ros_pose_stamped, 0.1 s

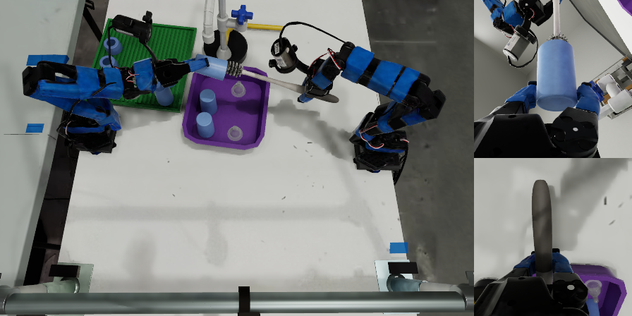R 86 -151 91, 12 21 -97, -99 10 -10, 11. L 99 76 175, 35 -93 8, 67 19 -72, 39. Camera -276 -11 672, 33 0 -94, 6 -100 2
right_pose: {position: {x: 0.0861, y: -0.1511, z: 0.0914}, orientation: {x: -0.669, y: 0.734, z: 0.036, w: 0.116}}
right_gripper: {position: 0.0108}
left_pose: {position: {x: 0.0993, y: 0.0756, z: 0.1754}, orientation: {x: 0.139, y: 0.663, z: -0.622, w: 0.392}}
left_gripper: {position: 0.0387}

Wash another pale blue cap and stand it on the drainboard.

right_pose: {position: {x: 0.0944, y: -0.1180, z: 0.1005}, orientation: {x: -0.681, y: 0.723, z: 0.037, w: 0.108}}
right_gripper: {position: 0.0000}
left_gripper: {position: 0.0000}
